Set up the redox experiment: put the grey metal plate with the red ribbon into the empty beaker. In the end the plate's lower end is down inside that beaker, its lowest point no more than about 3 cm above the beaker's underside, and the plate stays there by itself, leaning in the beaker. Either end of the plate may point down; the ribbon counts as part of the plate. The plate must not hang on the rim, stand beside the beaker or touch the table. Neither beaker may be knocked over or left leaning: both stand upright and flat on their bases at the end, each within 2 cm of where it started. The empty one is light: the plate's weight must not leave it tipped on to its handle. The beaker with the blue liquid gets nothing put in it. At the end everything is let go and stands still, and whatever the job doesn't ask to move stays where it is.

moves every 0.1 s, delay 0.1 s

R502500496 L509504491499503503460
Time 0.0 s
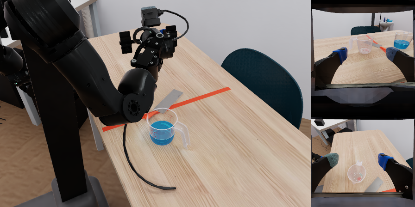C541 R487597439479533592598500522095e477591346 L445632434598495518519505402096e385585411

R505501491 L518507484498505506460
R508502485 L525507479498507507467
R510502482e512486478 L527508478498507508486
R510503481e514483477 L526508479498506507495e501502502
R513505478497501497500 L528507481498505506500e503504504
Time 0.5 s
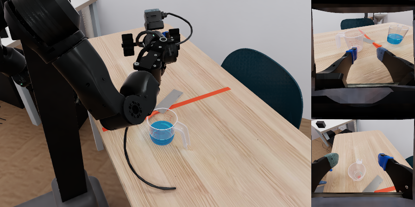C541 R490597434479531593598501522095e479589341 L454637425599509508507505400049e386585409

R514503477498502498500 L530508482498506507500
R512502478 L531507487499505506500
R512503479499502499500e507483479 L533507486499504506500
R511503480499503499500e508481479 L535508486498503506500
R511505480497502498500 L535506488498502505500e515511507
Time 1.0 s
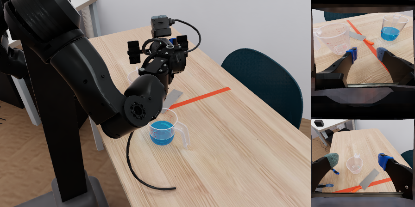C541 R495598424482532593598500519095e481583332 L469644416597526498497503400048e390589410

R509502485 L534506491498500506500e516511510
R505501490 L530507494499501506500
R504501493500501499500 L527505498499500504500
R503501494e506488493 L523504497499499503500
R502501495e507487493 L517503496
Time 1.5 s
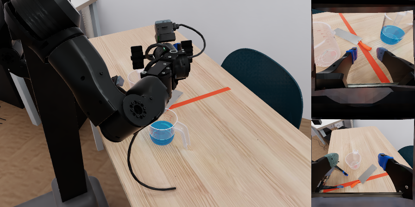C541 R497598420484532594599500516095e482579327 L482647412593535497496501400048e397593411

R502501495 L513503498499497502500e508505509
R503499498 L511505500499496503500e507504511
L509505500500498503500
L507505503500497503500
Re506492498 L508504501499497502500
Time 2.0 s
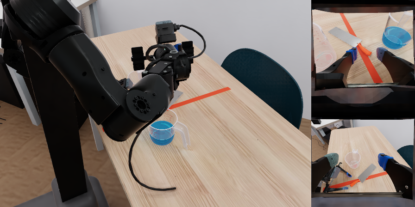C541 R498598419484533593599499517095e483577326 L486649411592539501500501400048e401594413

Re506491498 L509503500499496502500e507503506
R502500498 L509503501499496502500e507503509
L505502500
L501502503
L500502502
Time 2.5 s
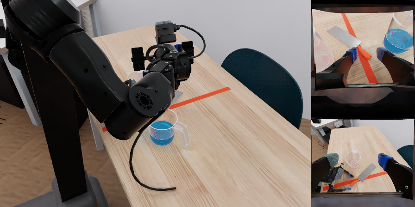C541 R498598419484533593599499517095e485575326 L489650410591541504505500400048e403595414

L500502502
L500502502
L500502502
L500501501
L500501501
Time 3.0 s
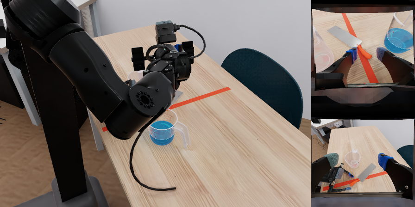C541 R498598419485533593599499517095e485575326 L490650411591542504505500400048e404595414

hold
hold
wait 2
L503504500
L506507499
L508507498
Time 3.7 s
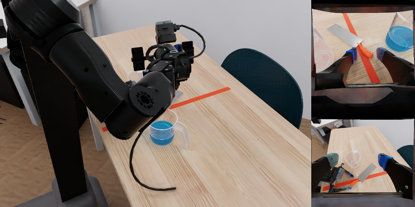C541 R498598419484533593599499517095e485575326 L489653411590543504505501400048e405596415

L509503498500499499500
L506501498e507502508
L504502498e506502510
L502505498
L501507502
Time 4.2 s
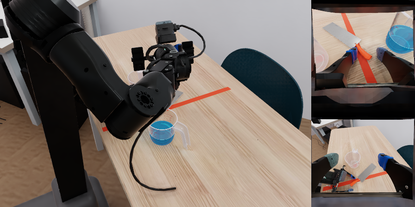C541 R498598419484533593599499517095e485575326 L492655410590543505506500400048e409597416

L502505500
L502501499
L502500498
L501500498
L501500498
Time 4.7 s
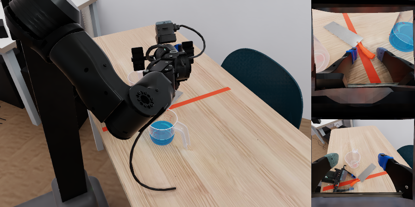C541 R498598419485533593599499517095e485575326 L492656411591542505505501400048e410597417

L501500498
L501500497
L500500498
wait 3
L500501500500499500460
L500503500500499500460
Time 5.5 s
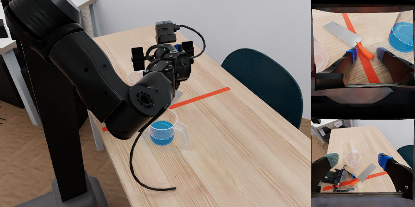C541 R498598419485533593599499517095e485575326 L492656411591542505506501400041e411597417

L500503500500500500467
L499503500499500501484
L499503501500500501486
L499503501500500501487
L499503501500500501487
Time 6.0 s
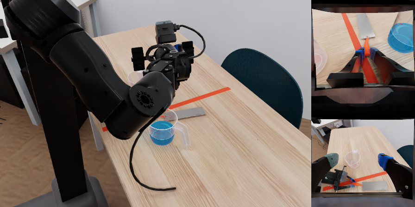C541 R498598419485533593599499517095e485575326 L492656410591541505506501400014e410597417

L498503501
L498503501
L498502501
L498502501
L499502501
hold
L488494502499502502490
L475487504498503504490
L463474508499507505490
L459462509499511506490
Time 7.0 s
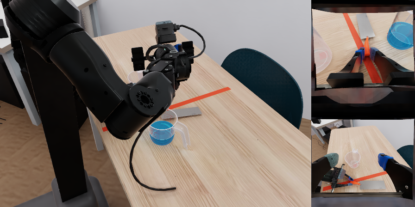C541 R498598419485533593599499517095e485575326 L485652412588548500501498400014e402594421

L462453513500513506490
L464452515501514508490
L468450517502515509490
L471449518502516509490
L475449520503516509490
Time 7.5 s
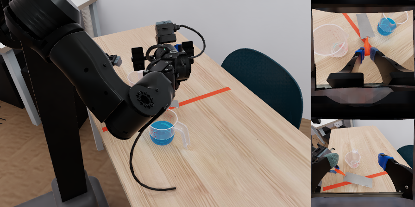C541 R498598419485533593599499517095e485575326 L468631420575564480479495402014e383579438

L477451521504516510490
L480453522504515510490
L481455524505515511490
L482459527506515512490
L483463528505515514490
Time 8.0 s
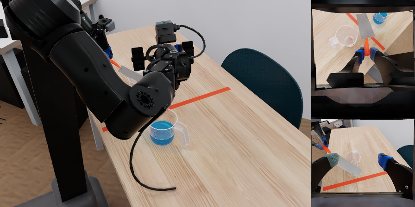C541 R498598419485533593599499517095e485575326 L459611433555578471461493408014e381559456

L488472528504511513490e506479512
L494480528504507509490
L496485525504505508490
L500488517502503505490
L502493513501503503490
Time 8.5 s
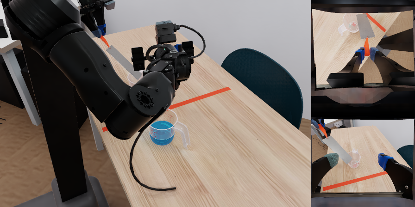C541 R498598419485533593599499517095e485575326 L453599448532590471450489414014e384549462

L502496513501502503490
L503496512501501502490
L503496509501501501490
L503497506501501501490
L504497505
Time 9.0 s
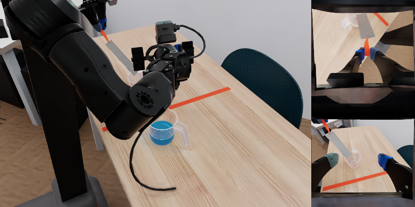C541 R498598419485533593599499517095e485575326 L453599455526593472450488414014e387547464

L504497505500502500490
L503497505501502500490
L503497505501502500490
L504497502
L504497499
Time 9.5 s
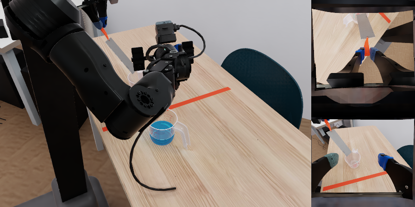C541 R498598419485533593599499517095e485575326 L453598459522594473450487414014e389546466

L504497497
L504498497
L504498497
L503498497
L502499497
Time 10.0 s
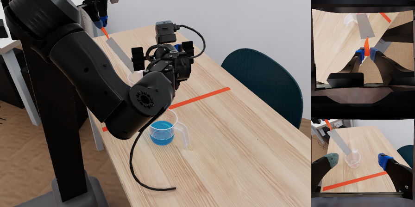C541 R498598419485533593599499517095e485575326 L453598459522594473450487415014e389546466

L502499498
L501499498
hold
hold
hold
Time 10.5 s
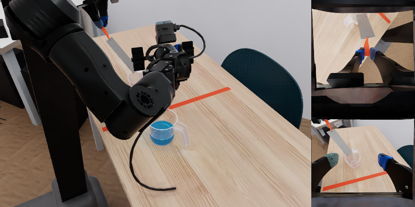C541 R498598419485533593599499517095e485575326 L453598458523593473449488415014e390545467

hold
L509512498502500503490
L518523495505501505490
L512524494505504507490
L508524494503503508490
L508525495503501508490
L505524495502502508490
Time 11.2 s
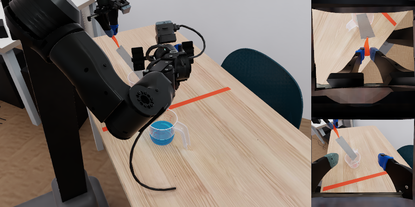C541 R498598419484533593599499517095e485575326 L462607455518596479449491414014e404538472

L502519496501502507490
L501516498501500506490
L502514497501500505490
L501513497501500504490e522493501
L501511498501500504490e520493500
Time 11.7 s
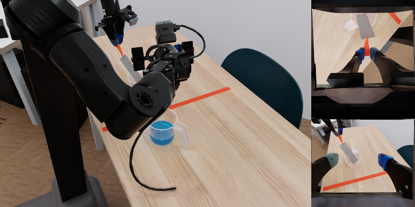C541 R498598419484533593599499517095e485575326 L465613454512597480448489415014e415535474

L501508501502500504490
L504507501
L502508499501500502490
L501508500
L500505500
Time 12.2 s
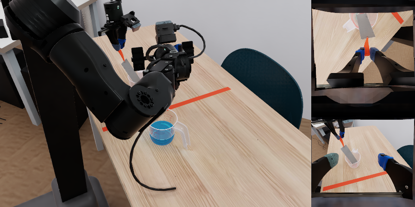C541 R498598419484533593599499517095e485575326 L466617453509598482449489415014e421534474

L499503501e506498499
L499502501e505498499
L499502502
L500501502
L499501502
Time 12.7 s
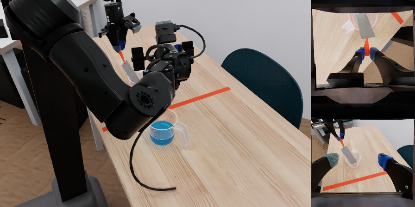C541 R498598419484533593599499517095e485575326 L466617452508598482448489415014e423533474

L499501502
L499501501
hold
hold
hold
L500500500500500501540
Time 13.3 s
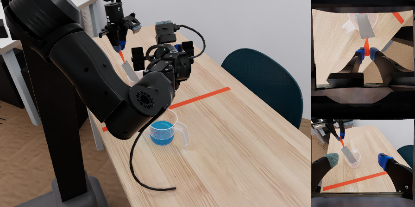C541 R498598419484533593599499517095e485575326 L466618453508598482449489415014e424533474

L500500500500500501540
L500500501500500500532
L500500500500500500512
hold
hold
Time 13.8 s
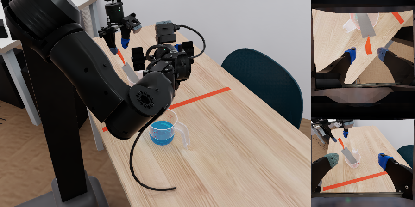C541 R498598419484533593599499517095e485575326 L466618453508598482449488415054e422533474

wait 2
L489490506
L478480513
L475475516
L477473516500498497500
L489482509499498497500
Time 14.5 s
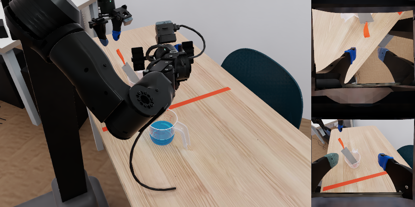C541 R498598419484533593599499517095e485575326 L455609459504598483448487415054e411533473

L501492502499498496500
L502498500
hold
hold
hold
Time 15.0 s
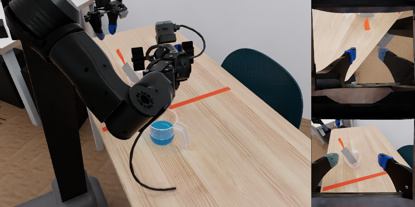C541 R498598419484533593599499517095e485575326 L455608460507598483449488415054e404535472

hold
hold
hold
hold
hold
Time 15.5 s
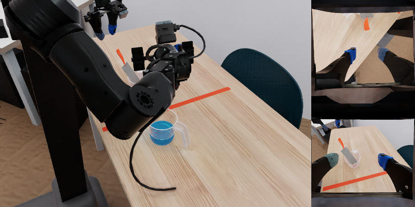C541 R498598419484533593599499517095e485575326 L455608460507598482449488415054e404535472

hold
hold
hold
hold
hold
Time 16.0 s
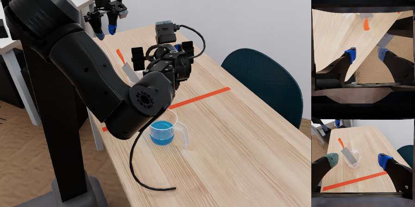C541 R498598419484533593599499517095e485575326 L455608460507598482449488415054e404535472

done
